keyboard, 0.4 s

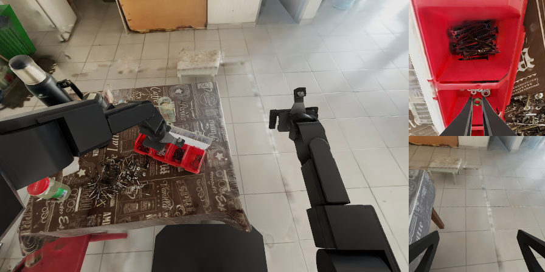R 291 516 394, 8 55 83, 99 -13 -1, 99. L -170 648 326, 0 100 0, -35 0 -94, 12. Base. Camera 704, 0 87 50, 100 0 0

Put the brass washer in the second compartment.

L> a5 f13 w5 x12
